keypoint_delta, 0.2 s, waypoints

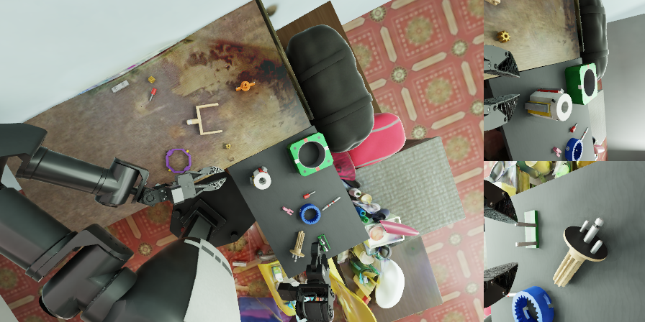R 314 750 -432, 41 88 23, -43 -4 90, 55. L -70 721 -130, 86 48 16, 19 -1 -98, 23. Camera 819, 0 99 -11, 100 0 0

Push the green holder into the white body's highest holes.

R499499498501499505504500496 L500500500499500504501500495
